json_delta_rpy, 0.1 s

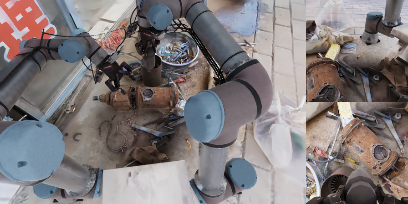R 558 -34 330, -1 -1 -100, -64 77 0, 59. L 387 62 285, -38 -62 -68, -88 48 5, 88. Camera -88 -36 924, 52 -1 -85, -4 -100 -2

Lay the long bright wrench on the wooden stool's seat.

{"right": {"position": {"x": 16.8, "y": -2.0, "z": -0.7}, "grip": 0.22}, "left": {"position": {"x": -13.9, "y": -7.6, "z": -13.9}, "rotation": {"roll": 5.8, "pitch": -3.1, "yaw": 0.3}, "grip": 0.99}}
